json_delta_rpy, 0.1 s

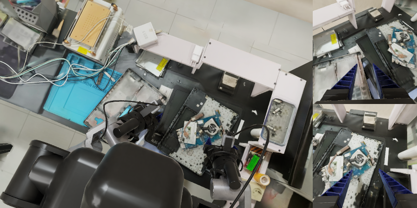R 255 -285 83, 61 12 -79, 20 -98 0, 82. L 286 11 94, 58 -39 -72, -55 -83 0, 49. Camera 180 -25 1123, 12 5 -99, 35 -94 0

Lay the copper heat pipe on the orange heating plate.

{"right": {"position": {"x": 0.4, "y": -0.6, "z": -0.6}, "rotation": {"roll": -0.2, "pitch": 0.2, "yaw": 0.1}}, "left": {"position": {"x": 1.0, "y": -4.5, "z": -0.2}, "rotation": {"roll": -0.2, "pitch": 0.3, "yaw": -0.5}, "grip": 0.46}}
